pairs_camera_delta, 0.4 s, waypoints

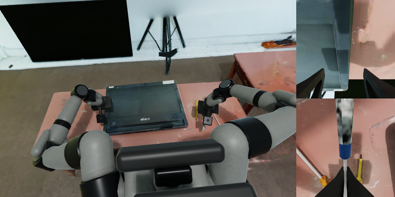R 313 98 951, 4 63 78, -97 -17 19, 3. L -251 50 991, -2 33 94, -99 9 -5, 56. Camera 893, -3 -63 -78

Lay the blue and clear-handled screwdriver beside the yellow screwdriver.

R: position x=-1 y=+35 z=+40 rotation rx=-0.3 ry=-0.8 rz=+0.6 grip=-3 | L: position x=+0 y=+0 z=+0 rotation rx=-0.1 ry=+0.1 rz=-0.1 grip=+1
